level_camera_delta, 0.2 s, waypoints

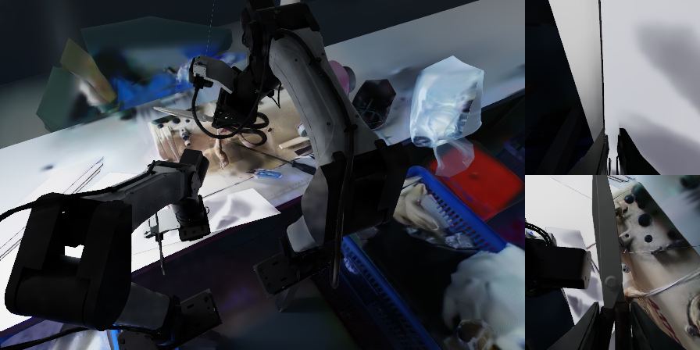R -88 423 397, -64 77 3, 7 2 100, 23. L -161 685 258, 0 100 -5, -29 5 96, 8. Camera 703, 0 85 53, 100 0 0

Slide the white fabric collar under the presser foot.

R500500500500501500477 L500496503502500500492
